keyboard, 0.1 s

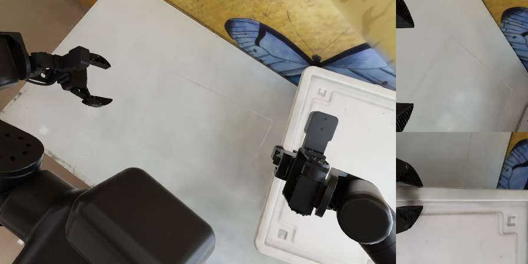R 221 791 97, 12 93 35, 95 0 -32, 27. L -270 956 335, 61 79 6, 11 -1 -99, 104. Camera 1157, 0 98 19, 100 0 0

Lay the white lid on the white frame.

R> d16 f2 w2 e2 x27 L> x1
